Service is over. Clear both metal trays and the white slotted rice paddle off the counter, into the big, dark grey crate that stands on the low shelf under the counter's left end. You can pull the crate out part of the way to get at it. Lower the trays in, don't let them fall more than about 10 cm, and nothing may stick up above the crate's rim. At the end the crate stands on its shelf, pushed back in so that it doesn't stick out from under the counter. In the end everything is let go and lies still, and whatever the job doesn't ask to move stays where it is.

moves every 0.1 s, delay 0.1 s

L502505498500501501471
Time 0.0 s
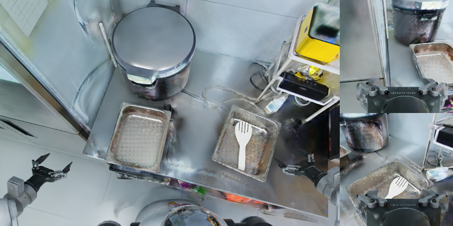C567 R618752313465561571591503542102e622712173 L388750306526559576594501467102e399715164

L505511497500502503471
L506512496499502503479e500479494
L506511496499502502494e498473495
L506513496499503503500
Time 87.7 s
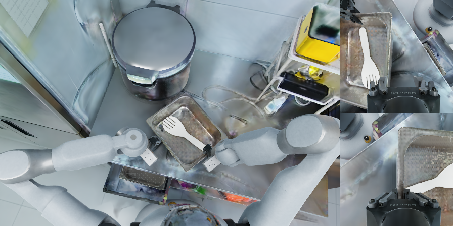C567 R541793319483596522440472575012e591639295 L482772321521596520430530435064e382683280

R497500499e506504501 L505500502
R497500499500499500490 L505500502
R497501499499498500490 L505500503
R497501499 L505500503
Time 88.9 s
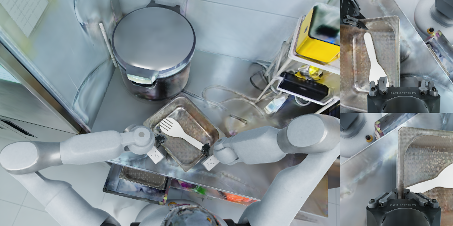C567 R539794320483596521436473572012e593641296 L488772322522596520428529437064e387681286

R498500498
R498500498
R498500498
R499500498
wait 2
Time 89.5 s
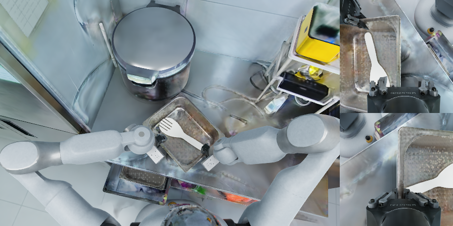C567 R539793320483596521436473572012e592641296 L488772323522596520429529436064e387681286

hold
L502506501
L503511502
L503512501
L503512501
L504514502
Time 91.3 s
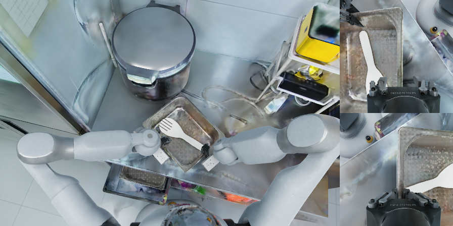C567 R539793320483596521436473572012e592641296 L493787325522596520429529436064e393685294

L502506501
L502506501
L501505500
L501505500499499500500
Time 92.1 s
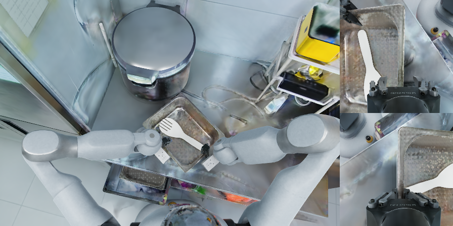C567 R539793320483596521436473572012e592641296 L494791326522596519430529435064e395686296

L501505501
L501504500
L500503500
hold
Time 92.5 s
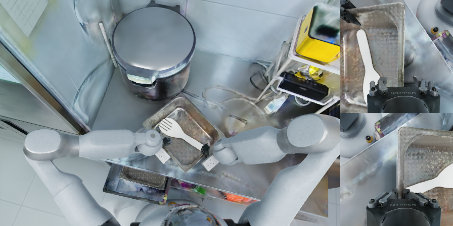C567 R539793320483596521436473572012e592641296 L494793326522596519430529435064e396686297

hold
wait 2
L501500500500501500460
L501500500500501500460
L500500500500500500460
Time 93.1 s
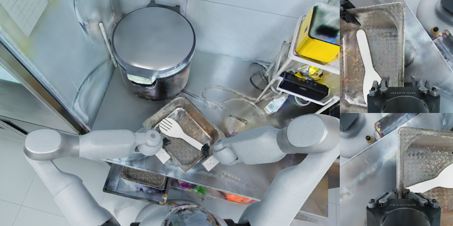C567 R539793320483596521436473572012e592641296 L494793326522596519429529436044e396686297

L500500500500500500466
L500500500500500500478
L500500500500500500489
L500499500500500500489
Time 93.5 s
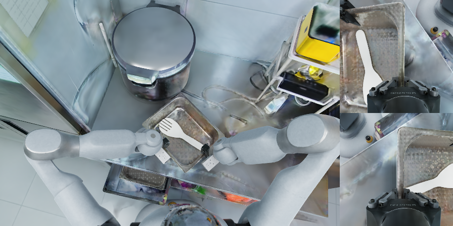C567 R539793320482596521436473572012e592641296 L494793326521596519429529436012e396687297

L500499500500500500489
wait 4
R500501500499499500540
R501501500499499500540
R502501499500500500540 L502499502
R502501497499500500526 L503498503
R501501497499500500513 L503498503
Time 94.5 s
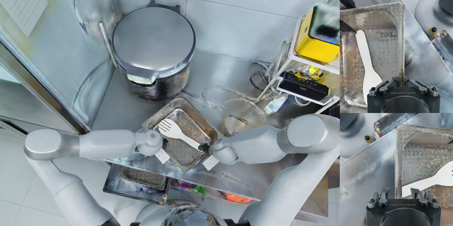C567 R539793320482596521436473572054e593641296 L494793325521596518429528435012e396686297

R501501499500500500505 L502498502
L502499502
L501499502
hold
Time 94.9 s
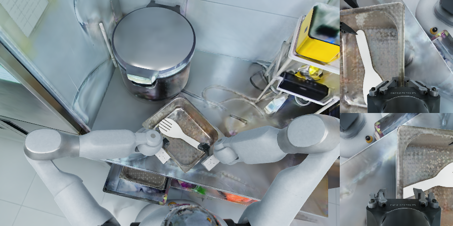C567 R539793320482596521436473572062e593640295 L494793326521596519429528435012e396686297

R500494498
R502488497
R503485498
R503486497
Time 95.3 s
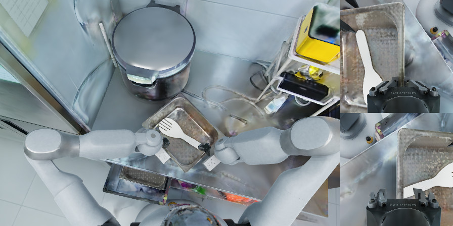C567 R539791319482596520436473572062e594639293 L494793326521596519429528435012e396686297

R501491498
R504491499
R507489499 L499500499
R509487500
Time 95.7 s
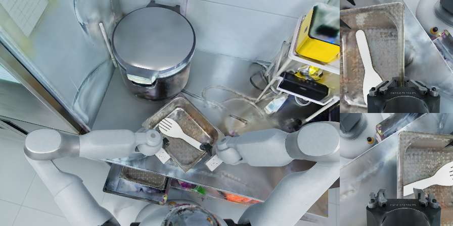C567 R541786318482596520436473572062e596635288 L494793326521596519429528435012e396686297

R508487500 Le501494500
R508487500 L498500499e501493499
R508487500e512495482 L498501499
R509487500e512496482 L498501497
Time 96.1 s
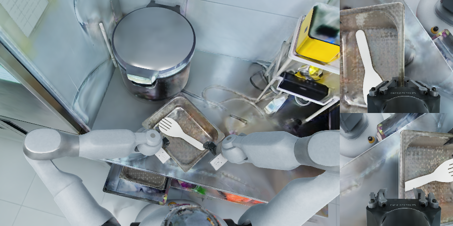C567 R544781318482596520436473572062e599632282 L494793326521596519429529436012e396685297

R506490500 L498501498
R509492502 L494501497
R512494502 L491501497500499500490
R514494504 L490500497
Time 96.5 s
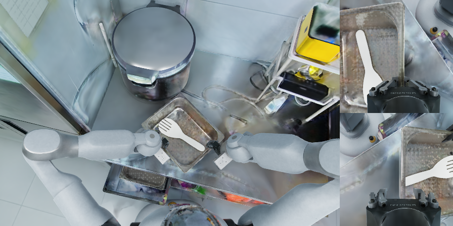C567 R547778318482596520435473571062e602630276 L493793325522596519429529436012e395685296

R514494505 L490499497501498500490
R514493505 L490499498
R514493505 L490500497
R514494505 L491500497
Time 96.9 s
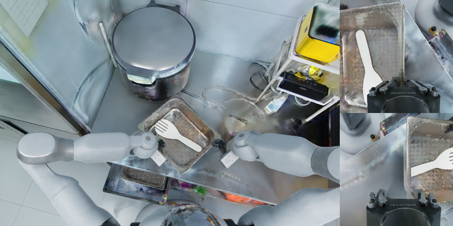C567 R553776319482596520435473571062e605629271 L489793324521596520430529434012e392685293

R514495506e511502489 L489500496501499499490
R514495505e511503489 L487499496e490492488
R513495506 L486499495500498500490e490491488
R514495505 L486499494
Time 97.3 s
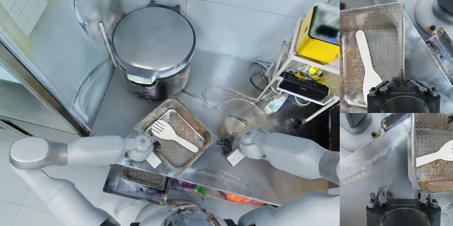C567 R558774321482596520435473571062e609630267 L485793322521595521431530434012e388684288

R514495505 L485500494500498499490
R514495505 L485500494
R514495506 L487500494501498500490
R511496505 L490499496
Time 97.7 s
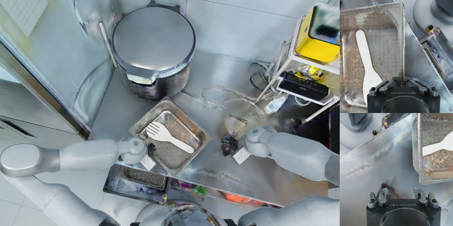C567 R563772322482596520435473571062e611629263 L479793320521595522433530432012e383684282

R509496505 L490499495
R509497504 L487499495500499499490
R510496504 L485500494
R510496503e507503493 L486500494500498500490
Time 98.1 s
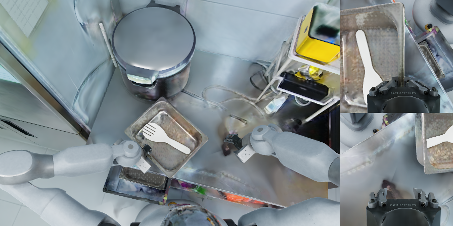C567 R567771323482596520436473572062e612629261 L474792318521595523434531432012e379684277

R510496504e508504493 L487500494
R509497504 L486500493500498499490
R510497504 L486500493
R508497504 L490500494
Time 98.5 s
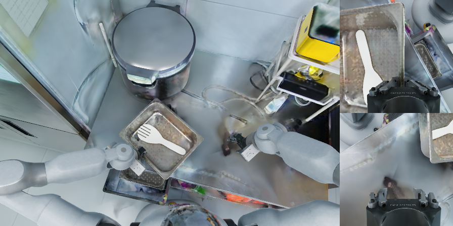C567 R570770324482596520436473572062e615630259 L469792316521595524436532430012e375685269

R504498503 L491499494500499500490
R502498502 L489499494501498500490
R501499501 L487500493
L487500492500498499490
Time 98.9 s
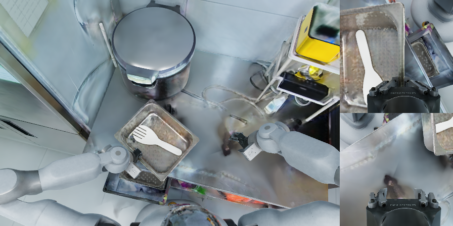C567 R571770325482596520436473572062e615630258 L464792314521595525437532430012e372686262

L488500492
L488500492
L488500492500499499490
L492500493
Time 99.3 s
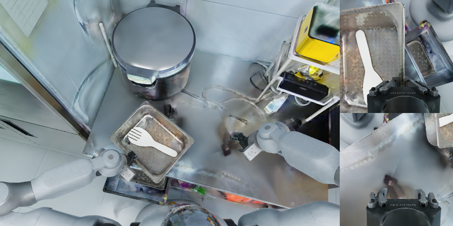C567 R571770325482596520436473572062e615630258 L458792311521594526438533429012e368689252

L492500493500498499490
L491499492
L489500491499498499490
L490500491
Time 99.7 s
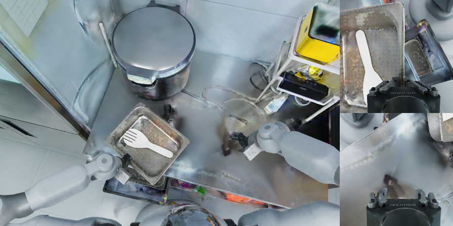C567 R572770325482596520436473572062e615630258 L454792309520594527440533427012e366693242

L490500491500498499490
L491499491
L491499491500499499490
L494500493
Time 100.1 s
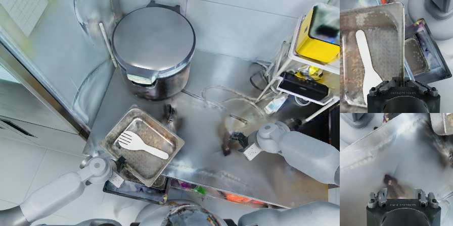C567 R572770325482596520436473572062e615630258 L448792306520594527442533426012e365697231

L495499494500498498490
L494499492
L492499491501498499490
L492499491
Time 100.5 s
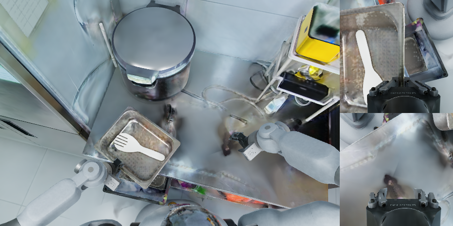C567 R572770325482596520436473572062e615630258 L444792303519594528444534425012e366702220

L493499490500499498490
L493499491500498498490
L492499492
L496499493500499498490
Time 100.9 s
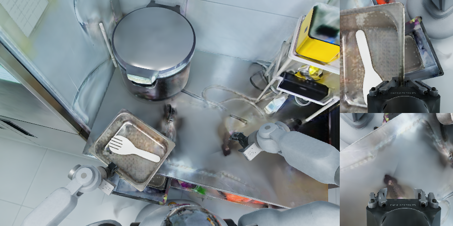C567 R572770325482596520436473572062e615630258 L438792299519594529446535423012e369706208

L497499492
L495499491500498499490
L494499490
L495499490501499498490
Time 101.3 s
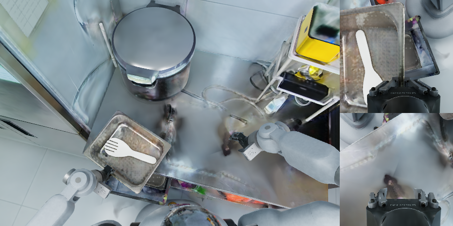C567 R572770325482596520436473572062e615630258 L434792296518594530448535422012e373709198

L495499490501498498490
L495499491500498498490
L496499491500499498490
L498499493
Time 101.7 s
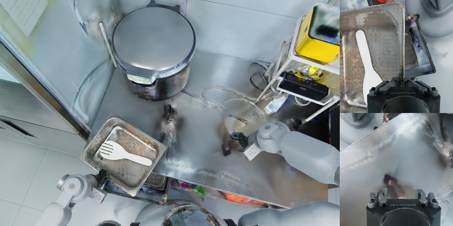C567 R572770325482596520436473572062e615630258 L430792292517594531450535421012e378711188

L498499493501498498490
L497499491501498498490
L497500489500498498490
L498499490501498497490
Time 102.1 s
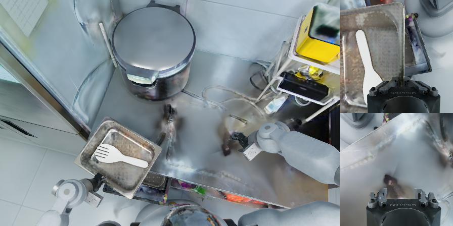C567 R572770325482596520436473572062e615630258 L425792289516593532452536420012e383711180

L497499491501498497490
L497499491
L497499492501498498490
L499499494501498498490
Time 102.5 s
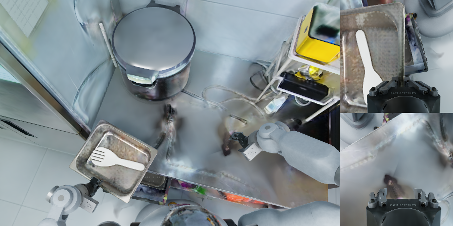C567 R572770325482596520436473572062e615630258 L421792284516593533455536418012e389710172

L500499493501499498490
L501499491501499497490
L498500490501498497490
L498499491501497497490
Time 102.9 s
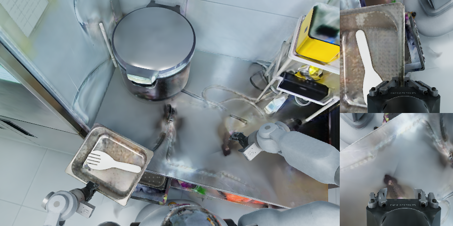C567 R572770325482596520436473572062e615630258 L418792280515593534457537418012e396709166

L498499490501497498490
L499500491501498498490
L500500491501498497490
L501499494501498497490
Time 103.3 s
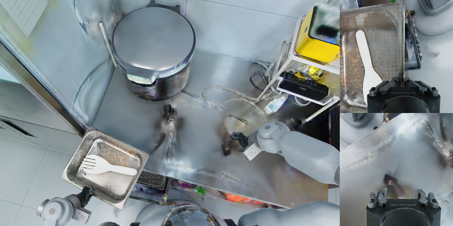C567 R572770325482596520436473572062e615630258 L414792275514593535460537416012e403707160

L500499493501498498490
L501499492501498497490
L501500490501498497490e520502488
L500500490501497497490e521503488
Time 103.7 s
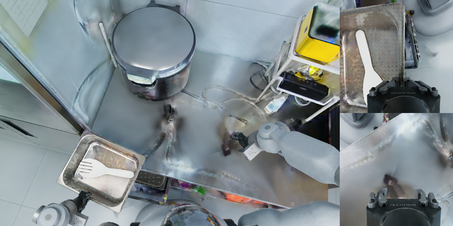C567 R572770325482596520436473572062e615630258 L411792271513593535463537415012e409705156

L500500491501497497490
L500499492502498497490
L501500491502498497490
L502500494501497498490
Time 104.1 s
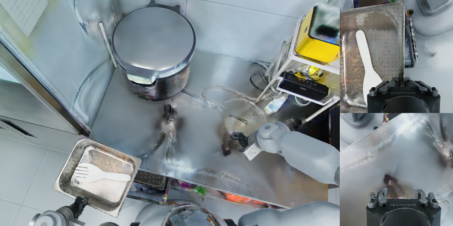C567 R572770325482596520436473572062e615630258 L409792266512592536466538414012e418705151

L503500493501497498490
L503500492501498497490
L503501491501498497490
L502501491502497497490
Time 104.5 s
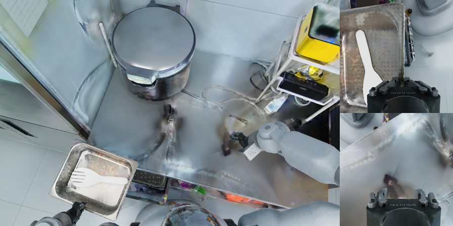C567 R572770325482596520436473572062e615630258 L406793261511593536469538413012e424703148

L503501490502497497490
L503502491502497497490e513485495
L502502492502497497490e510482496
L505502493501498497490
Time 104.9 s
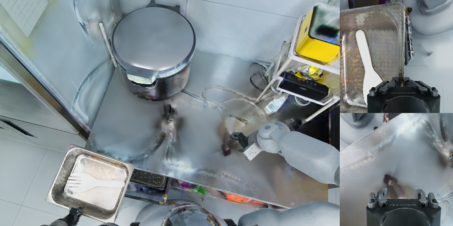C567 R572770325482596520436473572062e615630258 L404793255509592538472539412012e431699146

L507505495501498497490
L510509496502498497490
L510511495502498497490e505492499
L511511496502498496490e500487500
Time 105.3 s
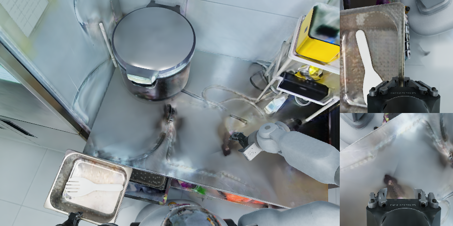C567 R572770325482596520436473572062e615630258 L403796251507592538474538411012e436697145

L511511495501498496490
L510512495501498497490
L510511496501498497490
L511507500502498496490e495487502
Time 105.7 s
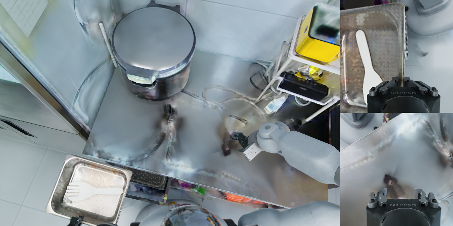C567 R572770325482596520436473572062e615630258 L404801247507593537476537410012e437694145

L512508503502499497490e490486503
L514512502
L516514502501499497490
L515512505502499496490
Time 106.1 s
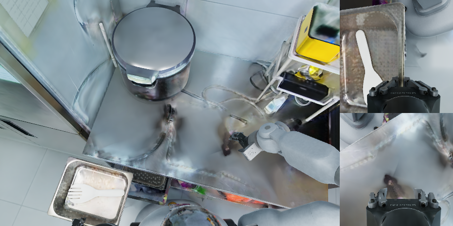C567 R572770325482596520436473572062e615630258 L405805245506593536477537410012e436692145

L514513503502499496490e491498502
L514513503502499497490e490496503
L515514501
L514510503501500497490
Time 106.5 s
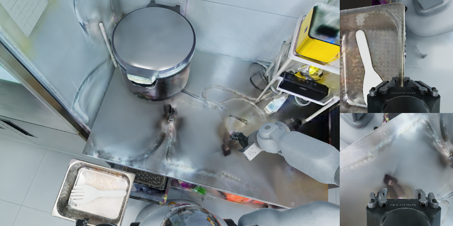C567 R572770325482596520436473572062e615630258 L407810245507593537478537410012e434693145

L514510505501499497490
L514512505
L516513503501500497490e492503502
L515513504501500497490e490502503
